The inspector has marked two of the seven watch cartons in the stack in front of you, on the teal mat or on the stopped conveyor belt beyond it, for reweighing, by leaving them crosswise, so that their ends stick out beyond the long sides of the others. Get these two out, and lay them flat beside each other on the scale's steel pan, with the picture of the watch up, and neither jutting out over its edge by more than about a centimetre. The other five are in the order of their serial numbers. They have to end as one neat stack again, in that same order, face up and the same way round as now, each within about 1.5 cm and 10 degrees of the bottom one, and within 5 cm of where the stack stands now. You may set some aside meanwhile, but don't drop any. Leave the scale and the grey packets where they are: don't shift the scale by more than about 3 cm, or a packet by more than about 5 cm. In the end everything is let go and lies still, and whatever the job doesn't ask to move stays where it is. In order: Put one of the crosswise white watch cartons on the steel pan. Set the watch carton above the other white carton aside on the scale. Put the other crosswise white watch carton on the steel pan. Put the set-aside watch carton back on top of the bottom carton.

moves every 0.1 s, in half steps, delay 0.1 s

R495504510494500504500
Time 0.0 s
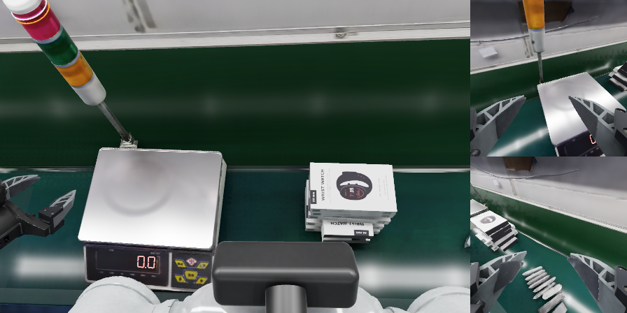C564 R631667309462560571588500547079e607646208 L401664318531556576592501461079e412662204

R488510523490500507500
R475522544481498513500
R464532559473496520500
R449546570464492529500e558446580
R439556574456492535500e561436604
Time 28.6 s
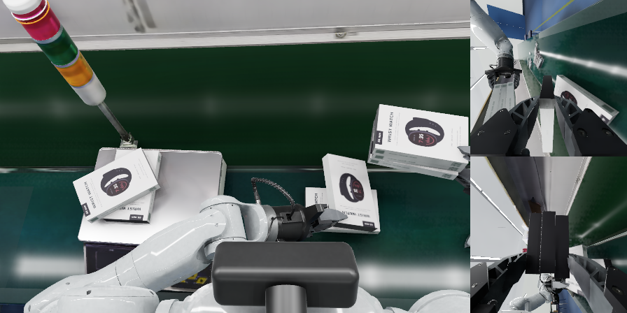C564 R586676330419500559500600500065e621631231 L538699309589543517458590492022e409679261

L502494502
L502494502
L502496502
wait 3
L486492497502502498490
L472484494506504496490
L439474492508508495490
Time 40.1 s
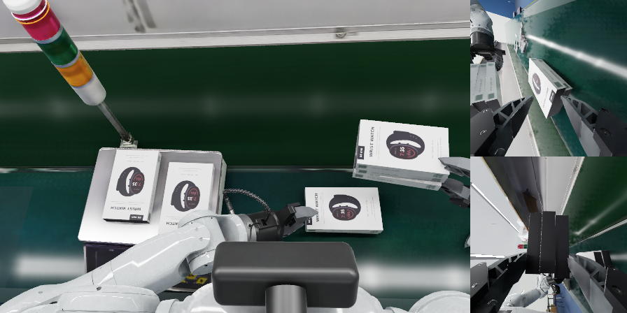C564 R575681324416506553506600497065e620632228 L520710313579552531451585481051e398669256

R413542454493486492490 L441460520
R419542457493488492490 L438458530
R436542466494490494490 L452464529e474460496
R450536475498494498490e500512504 L467476522e483474493
R471528484e498516502 L486488507
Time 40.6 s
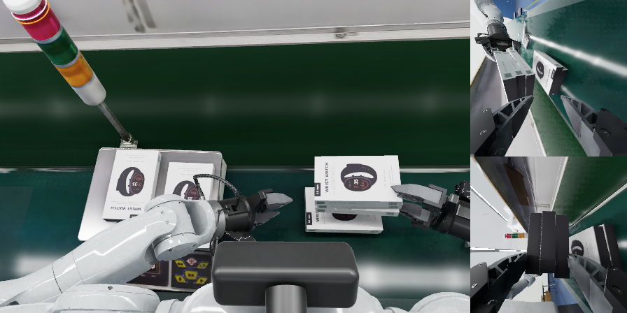C564 R558692315412514545513599494065e620632227 L508701319579553531451585481051e390658255

R483518493 L496496502
R492508499
R496504498
hold
hold
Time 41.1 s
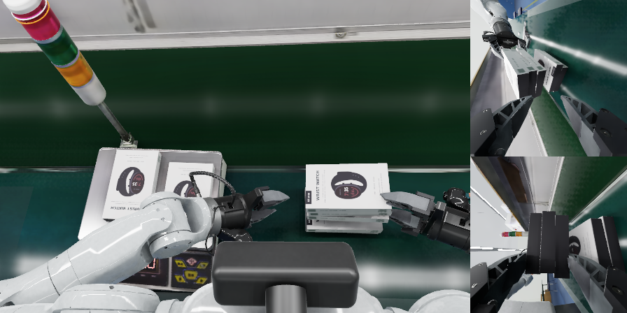C564 R555694314412514545512599494065e620633228 L507701319579553531451585481051e389657255

hold
hold
hold
R500504500
R500508500
R498516500
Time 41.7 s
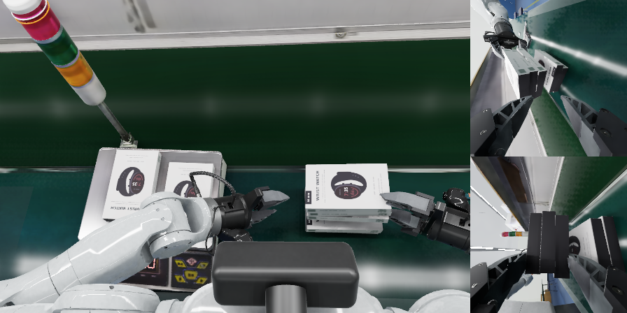C564 R555695314412514545512599494065e620633229 L507701319579553531451585481051e389657255

R498522498
R498520498
R498514500
R496510502495500492514
R496512502491500485514
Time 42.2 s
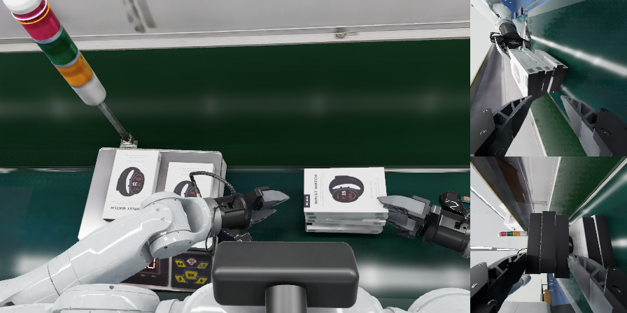C564 R555699314412517545515599493067e621633231 L507701319579553531451585481051e389657255

R494510500491500481511
R496514498489500481500
R502508496493500488500
R508506493e493512480
R519510489e491514479
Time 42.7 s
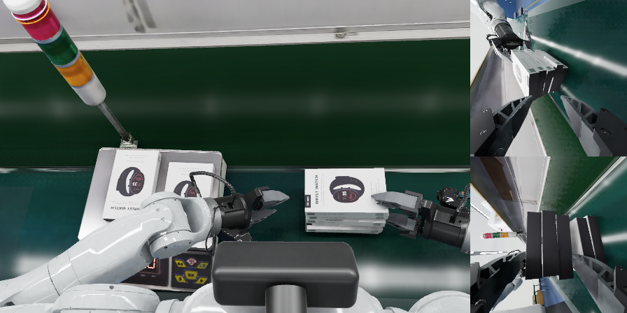C564 R554701314414529543526596487078e620633227 L507701319579553531451585481051e389657255

R527510488
R539506481498500496500
R549504477
R560498474
R566498467
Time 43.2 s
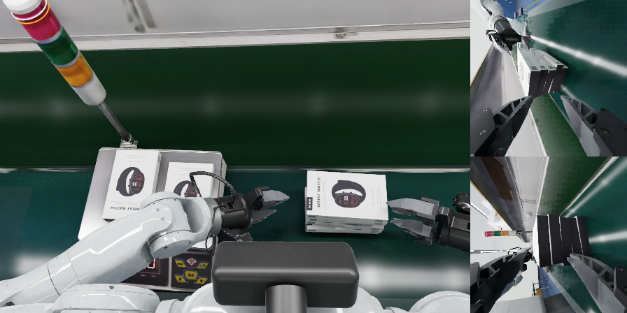C564 R564700310414529542526596487079e618634221 L507701319579553531451585481051e389657255

R552498474
R539502481
R519506489
R510508495
R504508496
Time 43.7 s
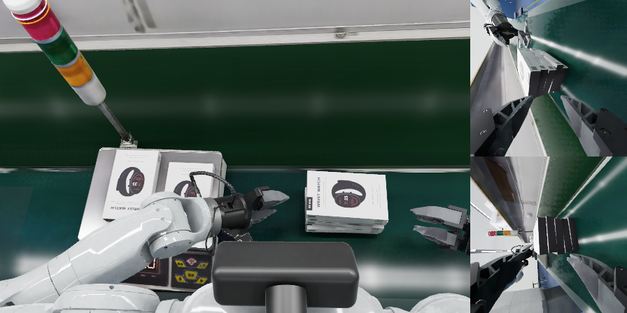C564 R571699306414530543526596487079e616633217 L507701319579553531451585481051e389657255

R504508496
R504508496
R504508496
R504508496
R502504498
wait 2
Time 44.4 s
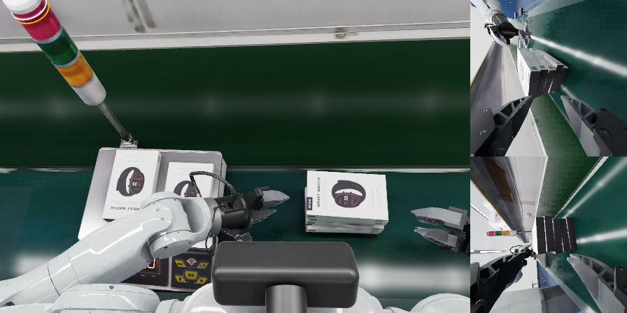C564 R572700306415531542528595486079e616633217 L507701319579553531451585481051e389657255

hold
hold
hold
hold
hold
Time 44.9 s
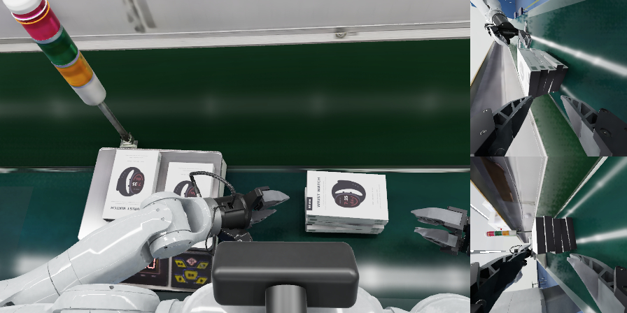C564 R572700306415531542528595486079e616633217 L507701319579553531451585481051e389657255

hold
hold
hold
hold
hold
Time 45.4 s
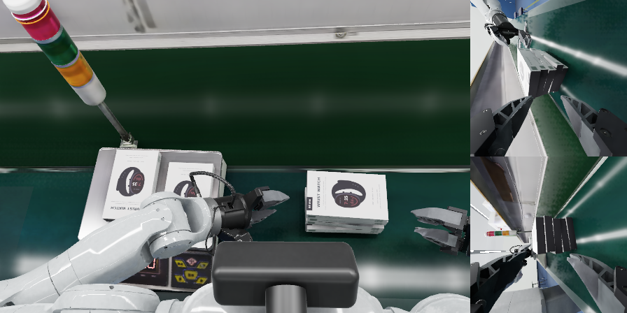C564 R572700306415531542528595486079e616633217 L507701319579553531451585481051e389657255

hold
hold
hold
hold
hold
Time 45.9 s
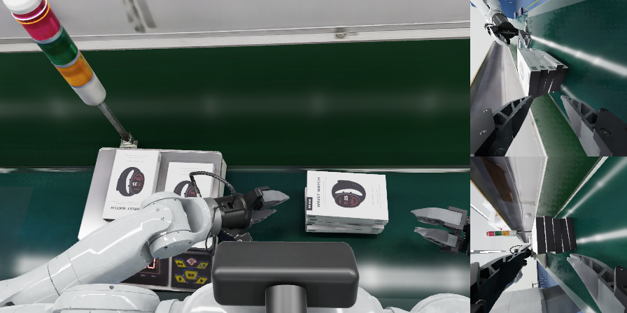C564 R572700306415531542528595486079e616633217 L507701319579553531451585481051e389657255

done
